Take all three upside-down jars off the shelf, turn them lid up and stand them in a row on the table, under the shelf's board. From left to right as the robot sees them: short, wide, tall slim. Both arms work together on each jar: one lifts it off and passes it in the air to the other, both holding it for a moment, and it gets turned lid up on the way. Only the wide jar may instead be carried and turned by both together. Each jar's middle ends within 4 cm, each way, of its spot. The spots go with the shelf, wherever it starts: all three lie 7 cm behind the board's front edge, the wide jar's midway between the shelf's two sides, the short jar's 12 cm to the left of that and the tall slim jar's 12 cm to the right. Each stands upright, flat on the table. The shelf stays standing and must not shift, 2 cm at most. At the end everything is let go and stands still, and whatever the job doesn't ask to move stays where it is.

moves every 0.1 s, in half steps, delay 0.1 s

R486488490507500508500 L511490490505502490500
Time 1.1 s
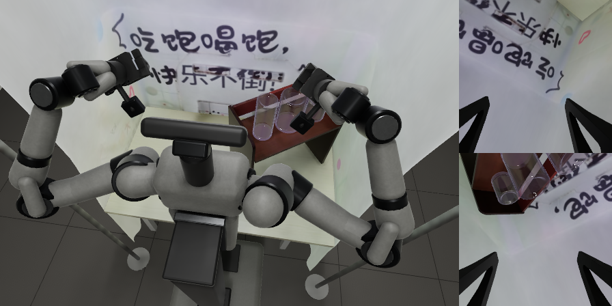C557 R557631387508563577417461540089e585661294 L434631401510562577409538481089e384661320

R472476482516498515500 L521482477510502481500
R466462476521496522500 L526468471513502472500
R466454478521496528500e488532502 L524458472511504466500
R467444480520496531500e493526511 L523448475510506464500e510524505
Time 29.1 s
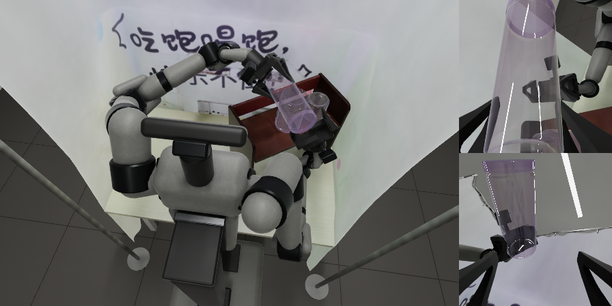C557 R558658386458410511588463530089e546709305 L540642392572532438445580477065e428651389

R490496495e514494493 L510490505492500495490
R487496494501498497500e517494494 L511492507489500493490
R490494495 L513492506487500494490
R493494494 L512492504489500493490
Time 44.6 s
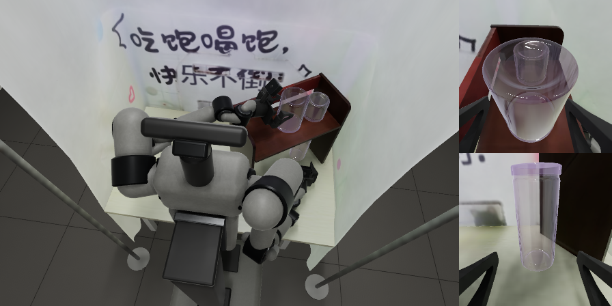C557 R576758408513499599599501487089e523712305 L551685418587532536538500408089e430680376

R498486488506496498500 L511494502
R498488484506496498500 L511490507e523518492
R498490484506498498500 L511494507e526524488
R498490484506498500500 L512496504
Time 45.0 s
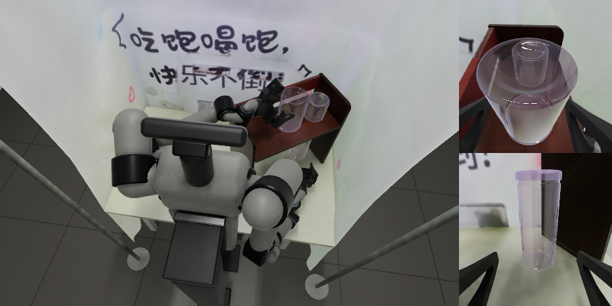C557 R576757406512496599599500488089e523712304 L552685418588533536538500407089e433683375

R498494488 L511492500498500501500
R499498492 L506492504
R501498496 L502492506e509510495
R501498497 L500492506501500497475e506510493
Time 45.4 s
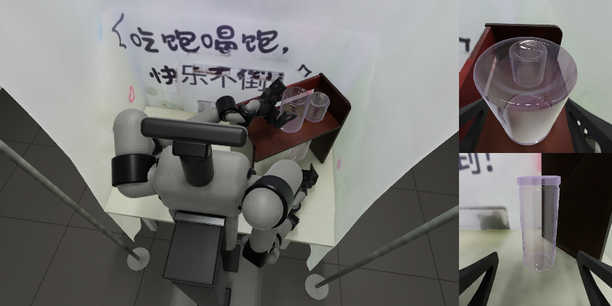C557 R576756405511494599599501489089e523712303 L554685418587534535538499407089e435685374

R499498498 L501494504501500497475
R499498498 L503494501499502498484
R501498497 L502494499499502498484
L503494501501500497484
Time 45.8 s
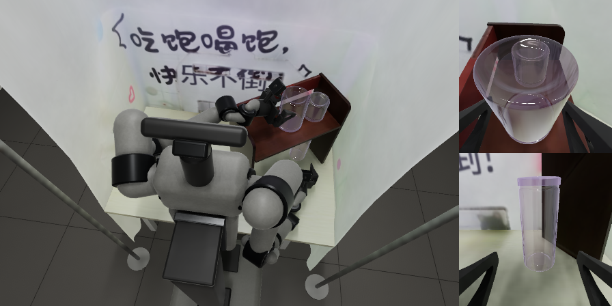C557 R576756405511493599599501489089e523712303 L554686418587534535538499407081e435686373

L501496502
hold
hold
L501496502
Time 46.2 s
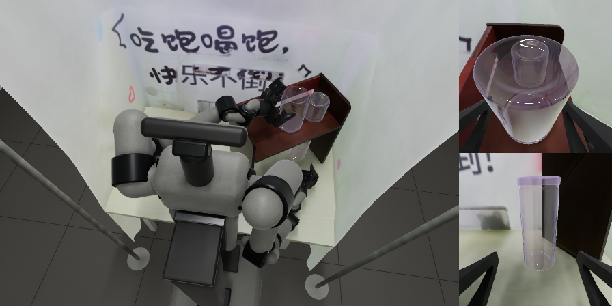C557 R576756404511494599599501489089e523712303 L554685418587534535538499407081e435686374

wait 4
R493478492509496497500 L500490500502508499490
R486456484519494495500 L500480500501518497490
R481444477526492497500 L494474502501522497490
R478436476528492496500 L491480503499522496490
R480448482522494496500 L493488498497518497490
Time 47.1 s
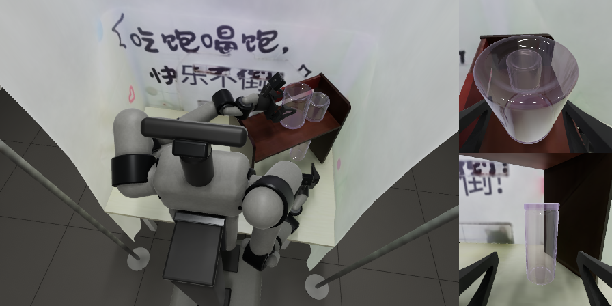C557 R574746400507478597600499493089e523712300 L554680418592530524526499403081e433683376

R486448480523494498500 L485488488492518495490
R486440473525494499500 L478484474486522490490
R489454481518496498500e492498490 L480488482489516493490
R489456481518496498500e491498493 L480490473484516491490
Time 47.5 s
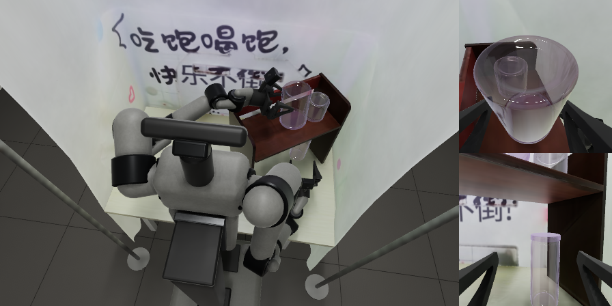C557 R572735395503463593600497496089e523711297 L552676415596525509511492401081e429681376

R491444476525496497500 L475488460476520487490
R492436473527496499500 L470484460471518485490
R487442475525494499500 L472486459469518486490
R488442479525494499500 L476484458469518486490
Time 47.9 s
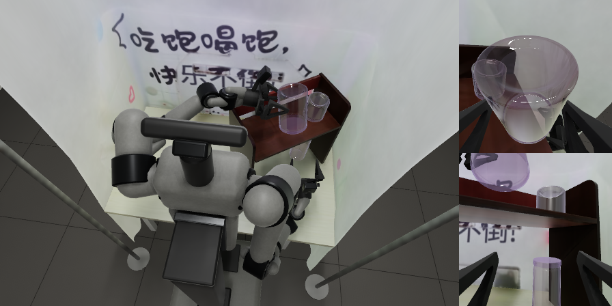C557 R571723389500447585600496497089e523710294 L547671408599514493496475403081e425683374

R487442481525494499500 L478484457468518488490
R486442486525494499500 L481484460467516491490
R485444488525494499500 L481484465467514491490
R483446489523494500500 L485482465466514489490
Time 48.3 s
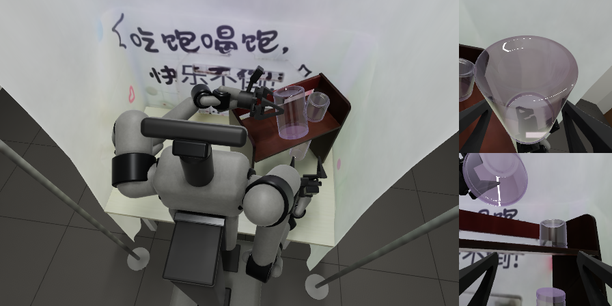C557 R569711385497432574600496500089e524710293 L543665400598501479482456412080e423686370

R482446492523494500500 L487480464464516490490
R480446492525494499500e492502507 L491478469465514492490
R480446492526494501500e492502507 L495472476465512492490
R482444492526494501500 L501476478463512492490
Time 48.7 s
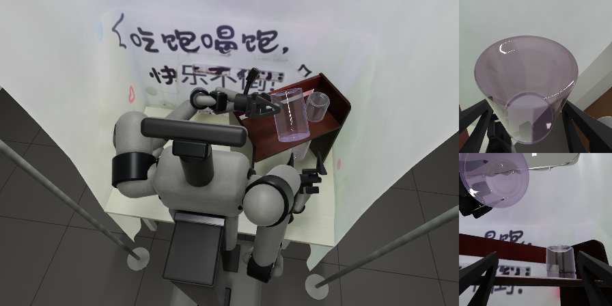C557 R566701382494421561600495503089e524710292 L541659393595487471469438428080e424689368

R480444492526494501500 L503478480465512492490
R479442490526494501500 L507482485464510494490
R479442490525494499500 L508482482462512495490
R481442490525494499500 L513484478461512493490
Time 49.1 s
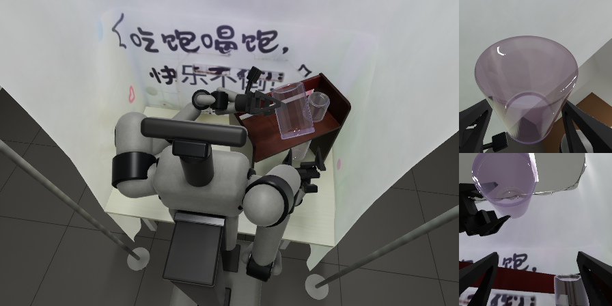C557 R562690380492412546600494506089e524710293 L541653390591472470460425448080e428692366

R481442488528494500500 L515486482462512495490
R481442488527494499500 L519486487462510495490
R484450491523496500500 L520486491466508495490
R489466493515498501500 L516492490478506497490
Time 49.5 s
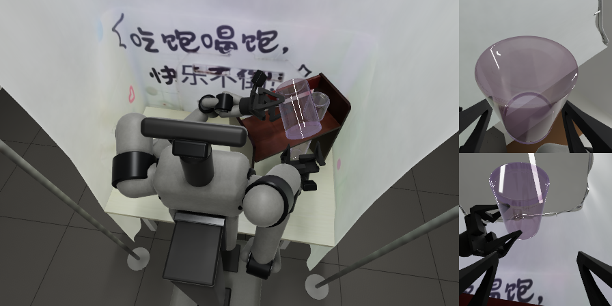C557 R558679377490405530599492509089e523710295 L544648387587460472453417472080e432694365

R492472495513498500500 L512496493480504499490
R492472496513498500500 L513494495478504499490
R490470497513498500500 L516496490478506499490
R493474498510498498500 L513498495483506500490
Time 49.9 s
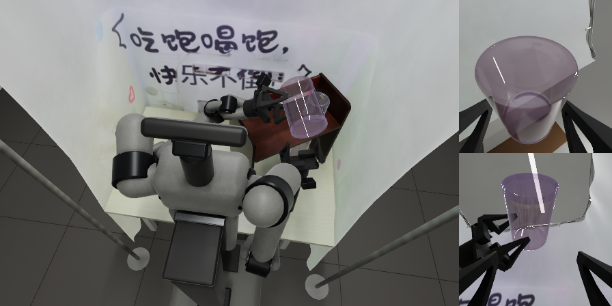C557 R557674376489403522599490509089e523711296 L546646387586454476450415485080e435696363

R496484499508498499500 L509502495490504502490
R496486499506498500500 L509502495490502502490
R496484499506498500500 L510500492487504500490
R496480499508498499500 L510498492487506500490
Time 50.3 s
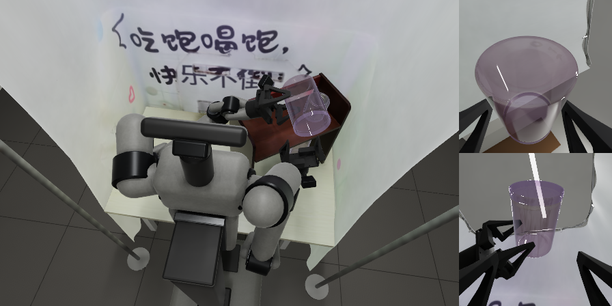C557 R556671375487402518599489509089e523711297 L547645387585452479450414493080e436696363

R496480501508498499500 L511498494487504500490
R496482499506498500500 L511502494487504500490
R496490501 L508504493492504501490
R498494501 L505506496
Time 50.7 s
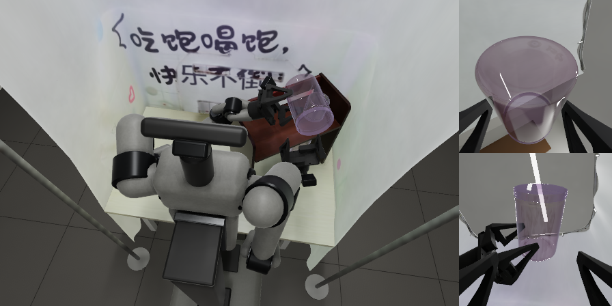C557 R556669375486402515599487510089e523711298 L549643386584449481448414499080e437697362

R499496503 L502506495
R499496503 L502506495
R499496503 L502506495
R499496503 L502506495
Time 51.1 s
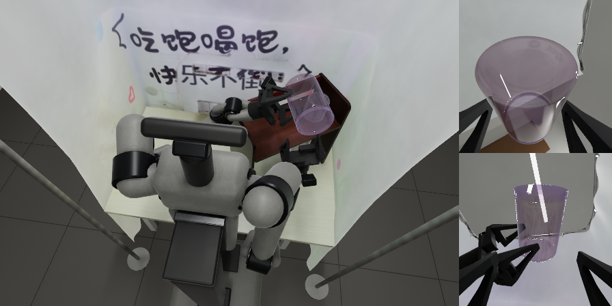C557 R556668375486402515599487510089e523711298 L549644386584449481449414500080e438697362

R499498503 L501504497
R498498501
hold
hold
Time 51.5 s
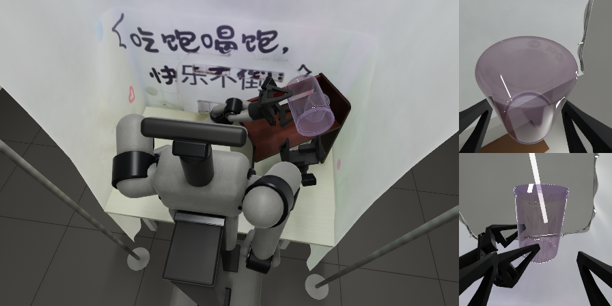C557 R555668375486402514599488510089e523711299 L549644386584450481449414501080e438697362

hold
R503482503504498499500
R504466505508496497500 L499502498
R505448507512494491500
R505444509511492490500 L499504498503500501490
R503442509509494484500
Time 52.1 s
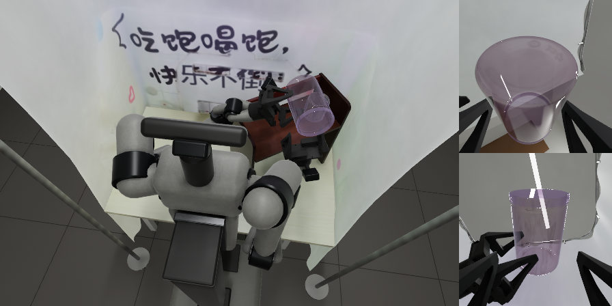C557 R556661376484402507598485511089e526712301 L549644386584450481449414501079e438697362

R499448509505496483500
R498466505502496489500 L499502498
R496474501502498489500e536496504
R497476503502498487500e539494503 L499502498
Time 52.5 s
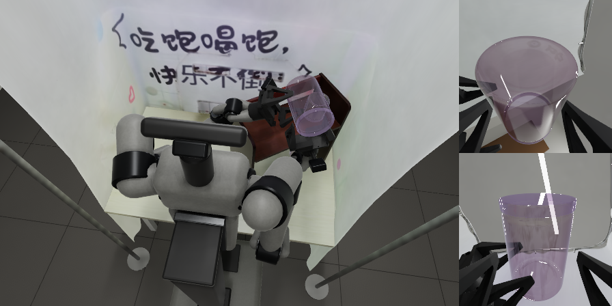C557 R556652377476403503596476514089e531712305 L549644386584450481449414501079e438697362

R496472501503500486500 L502502499
R496478499503500490500 L502502499503500501490
R498484501501500491500
R498490501500500494500
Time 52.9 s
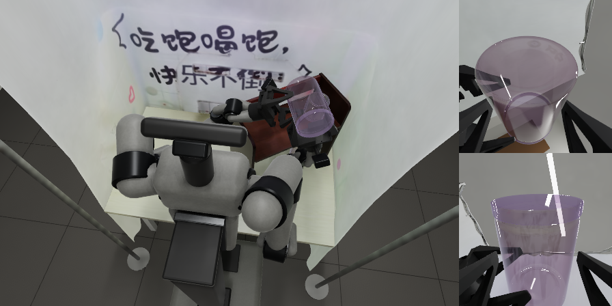C557 R555647377469405501594469513089e536711306 L549645385585450480449414501079e437697362

R498490501500500494500
R496488501500500494500e523494498
R496486501499500492500e527494499 L501502502
R496488499501500491500
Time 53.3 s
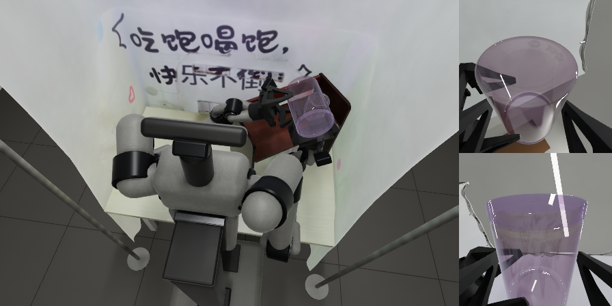C557 R555645377466406501593466514089e538711306 L549645385585451480450414500079e437697362

R497492499
R499494498
R499498498501500497475
R499498498501500497475
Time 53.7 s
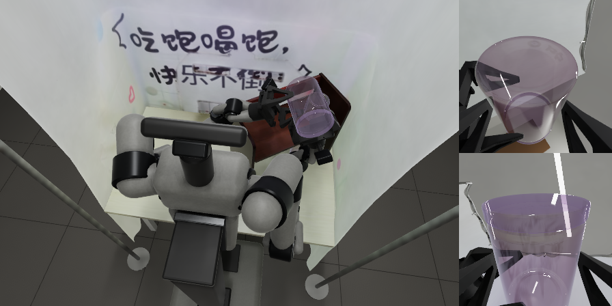C557 R555644377464407501592464514086e540710306 L549645385585450480450414500079e437697362

R500498500499500498480
R500498500499500498480
R499498498501500497480
hold
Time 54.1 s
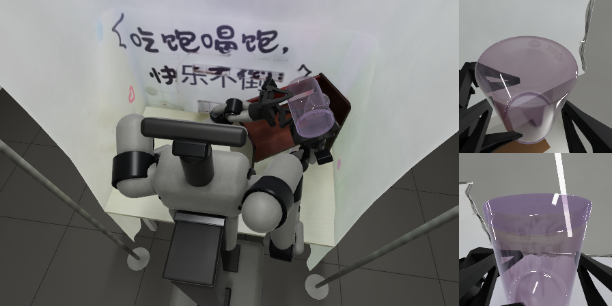C557 R555644377463407501592464514084e541710306 L549645385584450480449414500079e437697362

hold
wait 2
L500502500499500503514
L500502500499500503512
R500500500 L489504504501500502509
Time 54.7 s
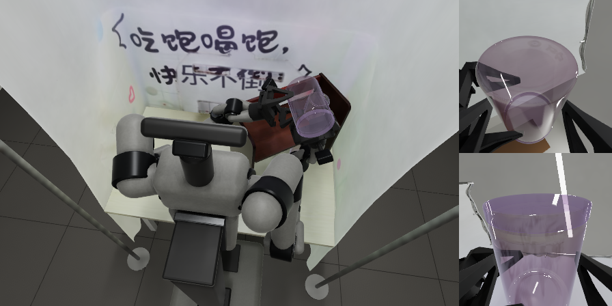C557 R555644377462407501592463514084e541710306 L549645385585450480450414501084e437697362

R501502502 L477502506
R503502501 L457514511501500504500
R505504502499502503490 L443522514499500504500
R519510499499506509490 L454530513501502508500
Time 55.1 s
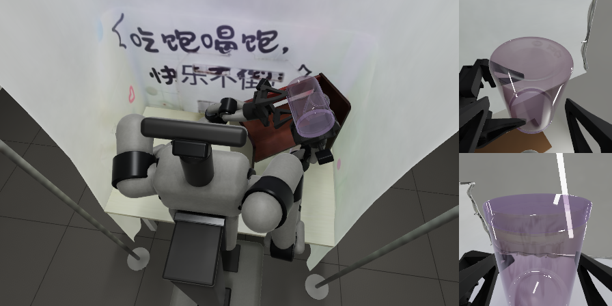C557 R555643377462408500592462514084e541710306 L544648388586453480452412500089e433696362

R533516496500508513490 L471532508502506510500
R547536494496514518490 L483532517508508516500
R550554492490518519490 L487538528515506522500e472454545
R535542496490512514490 L492520520512502515500e476464534
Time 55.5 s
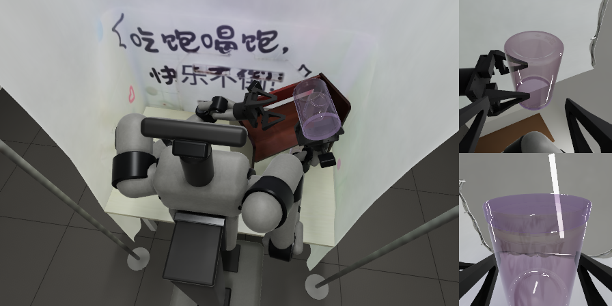C557 R561647376469405502595469508084e540710306 L538656390590463475461408498089e427693364

R519548495486512509490 L499506515513502512500
R514562491482514509490 L505508519518502515500
R516572492480516509490 L508510521519502517500
R512574491479514508490e455502472 L510506522518500515500
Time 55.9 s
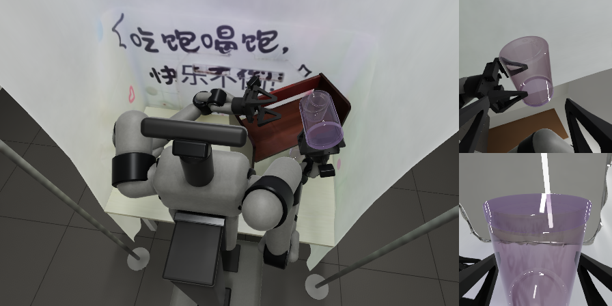C557 R565657375476404513597476502084e535711301 L538660394593477471473404489089e424686370

R507574489479514506490e452500473 L513502519521500516500e501454538
R507580489476514509490 L516498520521500516500e500448540
R505582490473512508490 L516498515521502516500
R504578488474512505490 L518504519518500515500
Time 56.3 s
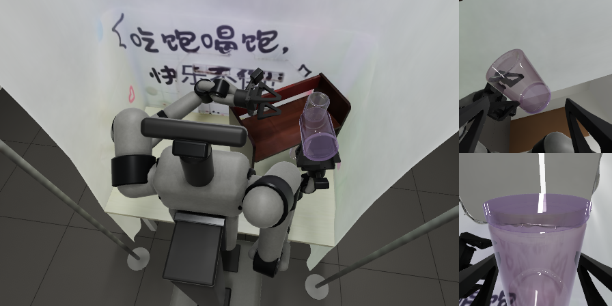C557 R566670373482406529598480497084e528710295 L541661399595493469484404475089e425678377

R503580486474512503490 L520504514518500515500
R503582486472512504490 L522498509518502515500e511450530
R503580484472510504490e465494479 L522498509519502517500e510442533
R505576483474510503490e467494485 L520494514520500514500
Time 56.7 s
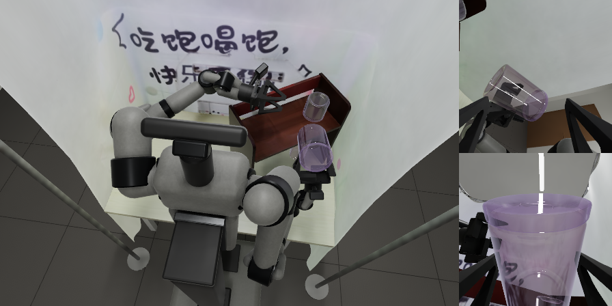C557 R567685371486412546598481493084e524709290 L544664402595508469496407463089e427670382

R504578488472508504490 L521494516519500512500
R505580490470506505490 L523500511518502515500
R507564489476504505490 L518498504515502512500e511450519
R507564495476502505490 L520496503517502511500e509442518
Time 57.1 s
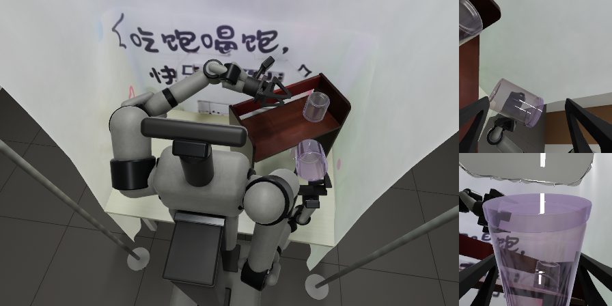C557 R567699369489422561598480491084e520708287 L547665406593522472506413452089e430662387

R505574502472500506490 L519496512519500512500
R507558502479502506490 L514494516514498508500
R500554511479498506490 L519496506514500508500
R496564525472494506490 L522502507517502513500e519448512
